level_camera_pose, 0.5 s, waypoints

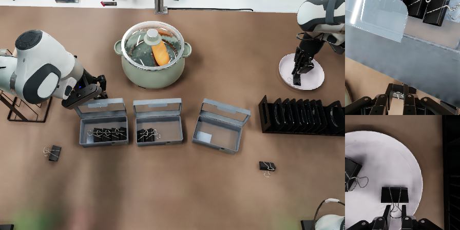R 529 820 610, -3 96 -29, -7 -29 -95, 20. L -236 818 486, 27 96 12, -87 30 -38, 21. Camera 863, 4 89 45, 100 -4 0
R632705403497596471493471405020 L441704371527596512413530462021

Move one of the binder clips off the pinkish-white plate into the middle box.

R632702403497596471493471405000 L441693371527596512412530462000
